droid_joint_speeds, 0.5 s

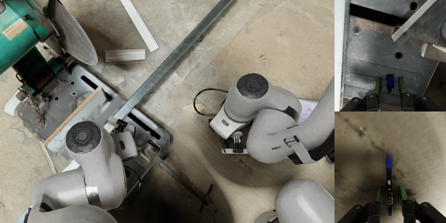R joints 92 -21 -117 -159 -60 158 -116, 342 -285 13, 0 0 -100, 51 86 0, 33. L joints -19 1 1 -151 0 153 40, 411 91 88, 1 0 -100, -82 -57 -1, 34. Camera 184 43 1000, 30 -19 -93, -53 -85 0

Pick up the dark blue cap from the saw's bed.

[-0.02, 0.01, 0.02, -0.01, 0.03, 0.01, -0.02, 1.00, 0.00, 0.00, 0.00, 0.00, 0.00, 0.00, 0.00, 1.00]
